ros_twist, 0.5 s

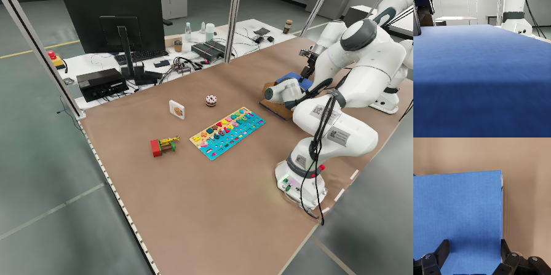R 366 -86 117, -1 22 -97, 4 -97 -22, 80. L 303 -34 25, -23 -91 -36, -97 24 1, 51. Camera -58 1153 752, 48 -46 -75, -63 -77 8

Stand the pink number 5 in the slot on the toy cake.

right_twist: {linear: {x: 0.000, y: 0.000, z: 0.000}, angular: {x: 0.00, y: 0.00, z: 0.00}}
right_gripper: {position: 0.080}
left_twist: {linear: {x: 0.014, y: 0.184, z: 0.026}, angular: {x: 0.16, y: -0.04, z: 0.00}}
left_gripper: {position: 0.051}
